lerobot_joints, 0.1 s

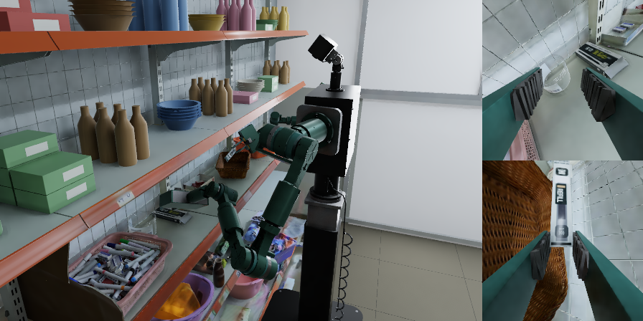R joints 116 -28 -113 -82 -65 -41 55, 540 -428 125, 57 72 -41, 53 7 85, 26. L joints 81 56 -63 -118 -2 55 -16, 486 365 147, 80 -32 -51, -53 -78 -34, 43. Camera -225 1396 779, 35 -87 -34, -93 -37 0
{"right_j1.pos": 116.2, "right_j2.pos": -27.7, "right_j3.pos": -113.1, "right_j4.pos": -81.8, "right_j5.pos": -64.9, "right_j6.pos": -41.3, "right_j7.pos": 55.4, "right_grip.pos": 33, "left_j1.pos": 81.3, "left_j2.pos": 55.9, "left_j3.pos": -62.7, "left_j4.pos": -117.7, "left_j5.pos": -2.5, "left_j6.pos": 55.5, "left_j7.pos": -15.6, "left_grip.pos": 54}

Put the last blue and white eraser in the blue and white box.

{"right_j1.pos": 116.2, "right_j2.pos": -27.7, "right_j3.pos": -112.4, "right_j4.pos": -79.9, "right_j5.pos": -63.1, "right_j6.pos": -42.7, "right_j7.pos": 53.4, "right_grip.pos": 0, "left_j1.pos": 82.1, "left_j2.pos": 55.5, "left_j3.pos": -64.4, "left_j4.pos": -117.4, "left_j5.pos": -2.9, "left_j6.pos": 55.2, "left_j7.pos": -16.7, "left_grip.pos": 52}
